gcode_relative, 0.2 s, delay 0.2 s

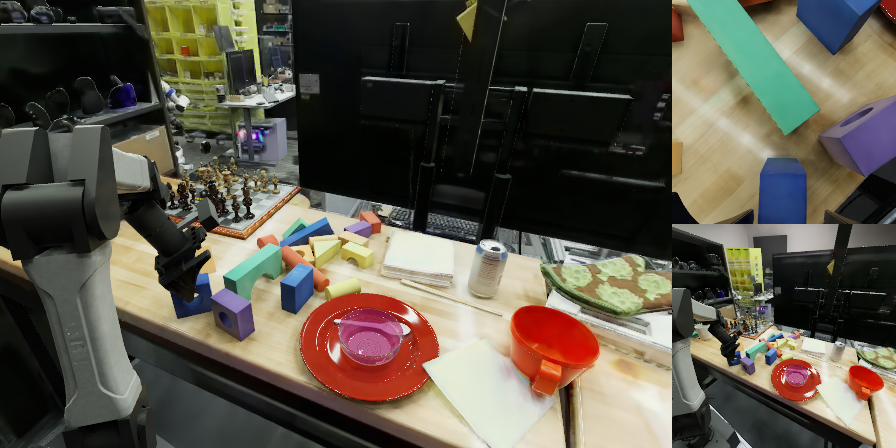R 280 196 64, 33 -32 -89, -64 -77 4, 61. Camera -88 -338 537, 77 41 -49, 47 -88 1

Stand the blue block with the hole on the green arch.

G91 G1 X0.1 Y-0.3 Z0.0 A0.0 B0.0 C0.0 S61.9
